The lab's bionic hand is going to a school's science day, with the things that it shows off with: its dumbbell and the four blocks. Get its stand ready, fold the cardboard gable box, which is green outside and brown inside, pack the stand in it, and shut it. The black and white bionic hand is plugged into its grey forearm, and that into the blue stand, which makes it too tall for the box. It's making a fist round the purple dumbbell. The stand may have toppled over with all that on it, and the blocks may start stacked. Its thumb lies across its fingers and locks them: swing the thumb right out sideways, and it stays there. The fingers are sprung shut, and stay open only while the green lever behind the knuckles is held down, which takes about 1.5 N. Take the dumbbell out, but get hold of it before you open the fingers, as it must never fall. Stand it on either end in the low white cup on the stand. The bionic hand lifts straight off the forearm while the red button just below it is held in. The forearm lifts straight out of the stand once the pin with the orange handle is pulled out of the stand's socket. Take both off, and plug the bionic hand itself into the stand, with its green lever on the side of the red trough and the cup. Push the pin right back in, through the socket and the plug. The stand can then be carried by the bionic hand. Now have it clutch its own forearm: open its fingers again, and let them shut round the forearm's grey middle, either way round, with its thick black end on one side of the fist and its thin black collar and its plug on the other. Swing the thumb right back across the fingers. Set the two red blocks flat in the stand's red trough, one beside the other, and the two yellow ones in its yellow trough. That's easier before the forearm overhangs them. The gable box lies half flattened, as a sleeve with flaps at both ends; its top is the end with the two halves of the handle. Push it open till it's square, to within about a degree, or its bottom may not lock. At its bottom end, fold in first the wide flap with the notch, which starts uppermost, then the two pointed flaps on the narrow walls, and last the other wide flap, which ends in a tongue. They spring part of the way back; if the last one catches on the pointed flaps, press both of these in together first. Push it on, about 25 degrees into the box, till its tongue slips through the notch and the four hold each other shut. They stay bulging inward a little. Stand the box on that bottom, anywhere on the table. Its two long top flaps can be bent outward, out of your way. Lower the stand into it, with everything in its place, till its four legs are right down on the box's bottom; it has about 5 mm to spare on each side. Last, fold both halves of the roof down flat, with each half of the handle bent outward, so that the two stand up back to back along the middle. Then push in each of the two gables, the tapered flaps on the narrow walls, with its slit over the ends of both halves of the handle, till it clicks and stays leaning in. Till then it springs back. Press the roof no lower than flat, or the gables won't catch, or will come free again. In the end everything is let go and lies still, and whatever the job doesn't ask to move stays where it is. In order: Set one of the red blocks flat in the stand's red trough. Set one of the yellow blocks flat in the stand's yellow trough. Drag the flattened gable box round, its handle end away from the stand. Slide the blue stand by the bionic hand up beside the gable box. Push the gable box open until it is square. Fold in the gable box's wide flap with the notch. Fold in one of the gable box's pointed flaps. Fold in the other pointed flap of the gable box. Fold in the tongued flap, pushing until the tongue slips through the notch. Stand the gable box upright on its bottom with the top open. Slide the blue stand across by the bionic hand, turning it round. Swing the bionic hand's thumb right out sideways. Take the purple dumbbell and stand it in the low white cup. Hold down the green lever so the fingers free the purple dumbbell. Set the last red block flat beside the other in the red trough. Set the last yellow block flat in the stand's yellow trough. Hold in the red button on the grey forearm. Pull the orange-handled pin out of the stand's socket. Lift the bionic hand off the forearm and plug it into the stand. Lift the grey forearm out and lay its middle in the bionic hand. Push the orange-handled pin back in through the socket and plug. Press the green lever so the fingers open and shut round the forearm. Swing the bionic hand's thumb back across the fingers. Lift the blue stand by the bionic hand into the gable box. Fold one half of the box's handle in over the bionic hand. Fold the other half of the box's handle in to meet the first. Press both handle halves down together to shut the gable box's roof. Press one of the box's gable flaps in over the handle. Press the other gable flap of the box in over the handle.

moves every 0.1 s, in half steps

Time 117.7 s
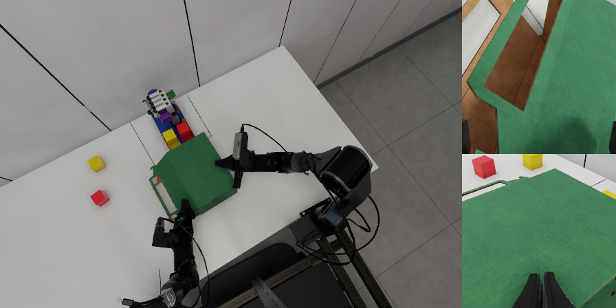C572 R488726316407536509509499600000 L459734279483549586534421551085

R504514498 L517480507515518523494
R504514498 L517472507520524533490
R504514498 L516468505521526538493
R504514498 L514462504516522540481
R504514498 L515454506511518541483
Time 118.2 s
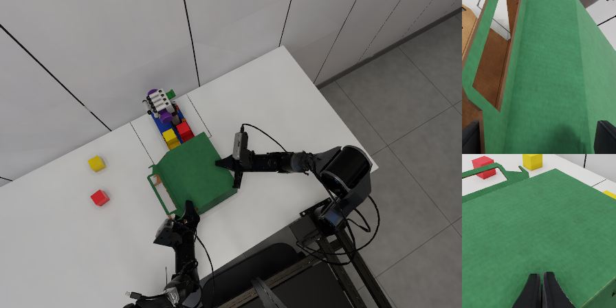C572 R488726316407535509509500600000 L462730280487538592554425539067

R504514498 L515454506499506541468
R504514498 L514450508490496541476
R504514498 L520450514484490539465
R505514496499498495500 L528450516482490538475
R505518496500498493500 L527460514488496523488
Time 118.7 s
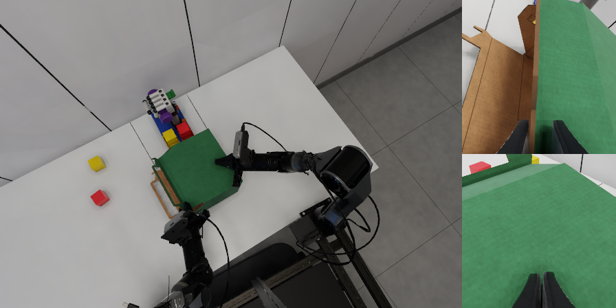C572 R487725317406534510511500599000 L464724281472542586573451548013

R505520491498498492500 L523472509497500510500
R505522491499498490500 L518478508
R503522490498498492500 L518478508505504499500
R503520490498498492500 L518478508506506497500
R504520489498496492500 L518480508506506497500
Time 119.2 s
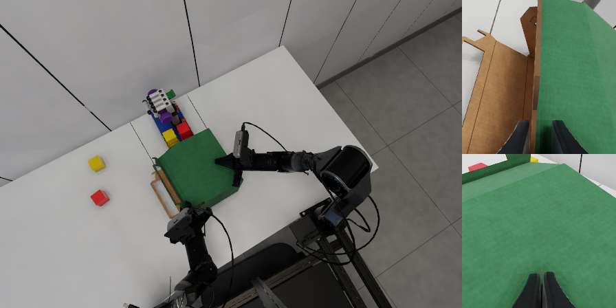C572 R487725317406533511511500599000 L464723281469543585573454550013

R504522489499496490500 L517482507506504497500
R504520489499496490500 L515486506505504499500
R505522487499496490500 L511490504503504499487
R505522487499496490500 L507492504503504499487
R504524486499496490500 L507496504
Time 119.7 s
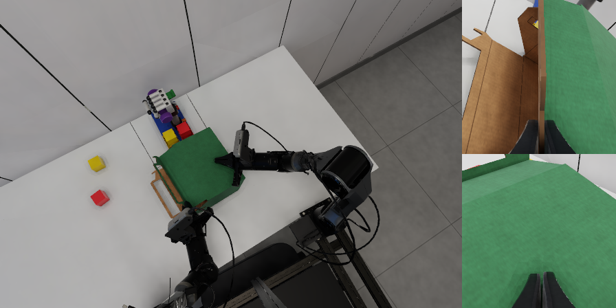C572 R487724318406533511512500599000 L465721282470542586573453549002

R504524486499496490500 L507496504
R504524486499496490500 L505496503
R504524486499496490500 L505496503
R505524484499496490500 L505498503
R505524487499496490500 L505498503
R505524484499496490500 L505498503
R505524484499496490500 L505498503
R504524486499496490500 L505498503
R504524486499496490500 L507498504
R505524487499496490500 L505498503
R505526484499496490500 L495500497
R504528486499496490500 L485502491
R504528486499496490500 L474506485
R506530485497496489500 L466512480
